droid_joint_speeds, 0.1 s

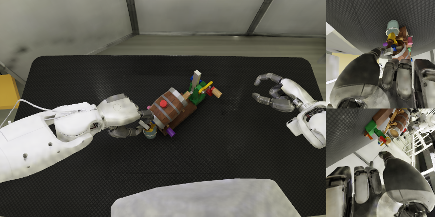R joints 71 -64 -3 80 -53 -12 16, 547 -248 146, 28 83 -49, -95 32 -2, 33, tips -42 -76 199, -38 -114 199, -18 -77 99, 1 -78 93, 19 -85 82. L joints 96 -58 -30 101 -104 -14 11, 424 112 132, 5 -39 -92, 78 -56 28, 9, tips -41 89 191, -42 106 193, -21 74 101, -1 77 95, 18 83 84. Camera 176 52 786, 42 0 -91, 1 -100 0

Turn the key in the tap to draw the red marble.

[0.00, 0.00, 0.00, 0.00, 0.00, 0.00, 0.00, 0.63, 0.000, 0.000, 0.000, 0.000, 0.000, 0.000, 0.000, 0.000, 0.000, 0.000, 0.000, 0.000, 0.000, 0.000, 0.000, -0.04, -0.10, 0.03, 0.27, 0.25, 0.15, -0.57, 1.00, 0.000, 0.000, 0.000, 0.000, 0.000, 0.000, 0.000, 0.000, 0.000, 0.000, 0.000, 0.000, 0.000, 0.000, 0.000]
